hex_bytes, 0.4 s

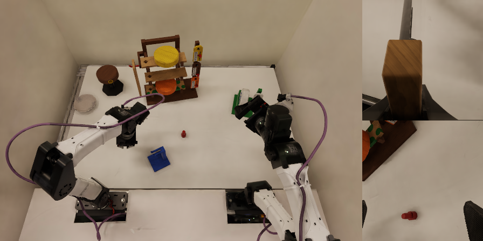R 248 685 431, -6 43 90, 77 59 -23, 82. L -227 847 373, -28 93 26, 96 25 14, 15. Camera 964, 1 86 50, 100 -1 0

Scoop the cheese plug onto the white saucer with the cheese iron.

8008008008008008000009837358E9985A13A70FFF
